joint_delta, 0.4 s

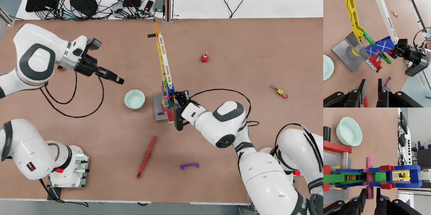R joints -21 -59 85 -155 -37 201 18, 279 -39 224, 74 44 -50, 51 10 85, 23. L joints -49 -43 16 -156 -41 129 20, 274 206 372, -8 -73 -68, -49 -57 66, 24. Camera -124 9 1060, 38 3 -93, 2 -100 -3

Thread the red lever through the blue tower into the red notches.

R502500499497498500501501 L500500500500500500500501
